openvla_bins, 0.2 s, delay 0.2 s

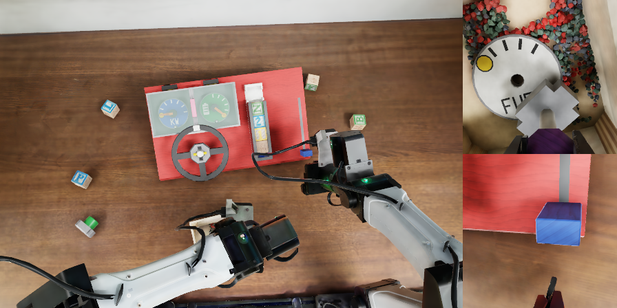R 187 37 890, -27 -11 96, 96 -15 25, 0. L 10 207 795, -2 23 97, 100 1 2, 24. Camera 895, 1 -36 -93

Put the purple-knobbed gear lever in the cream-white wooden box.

128 127 137 129 127 126 0 128 128 128 128 129 127 109
